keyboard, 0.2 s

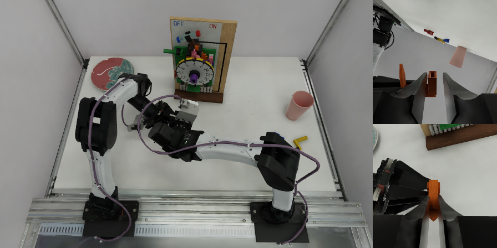R -39 795 463, 6 37 93, 95 27 -17, 13. L -53 831 491, 68 67 -30, 7 35 94, 25. Camera 962, -1 87 50, 100 1 0

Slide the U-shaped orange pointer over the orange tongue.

R> r1 x13 L> a14 r13 w6
